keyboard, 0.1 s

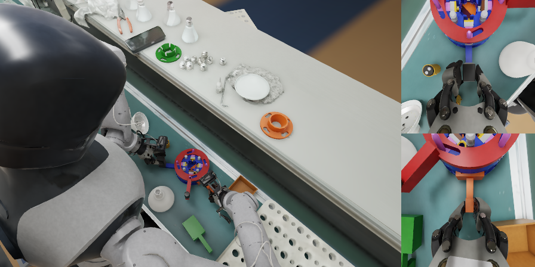R 52 1033 327, -41 77 50, 78 0 63, 17. L -185 993 459, 61 79 -7, -11 0 -99, 26. Camera 1065, 0 85 52, 100 0 0

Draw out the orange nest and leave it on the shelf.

R> d9 r1 s11 x17 L> x26
